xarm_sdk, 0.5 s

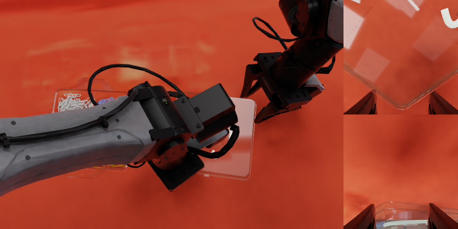R 291 -182 61, -21 39 -89, -92 -39 5, 51. L 189 -33 44, 9 -10 -99, -81 -59 -1, 50. Camera 3 -8 712, 38 -3 -92, -1 -100 3
right.set_servo_cartesian([290.6, -182.0, 60.9, 177.1, 26.4, -68.3])
right.set_gripper_position(440)
left.set_servo_cartesian([188.9, -32.8, 44.3, -179.4, -7.8, -54.1])
left.set_gripper_position(430)

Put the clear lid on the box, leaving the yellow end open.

right.set_servo_cartesian([304.2, -93.5, 97.7, 177.4, 29.3, -66.2])
right.set_gripper_position(433)
left.set_servo_cartesian([216.7, 19.1, 99.7, -179.9, -16.4, -53.2])
left.set_gripper_position(437)
